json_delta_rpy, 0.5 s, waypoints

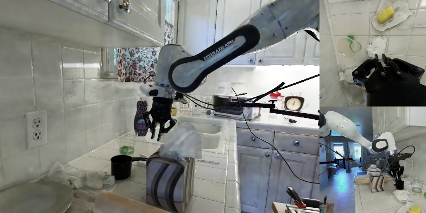R 600 -157 125, 18 -14 -97, -98 9 -19, 22. Camera 433 566 356, 21 -97 -15, -98 -21 3

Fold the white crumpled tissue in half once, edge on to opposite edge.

{"done": true}
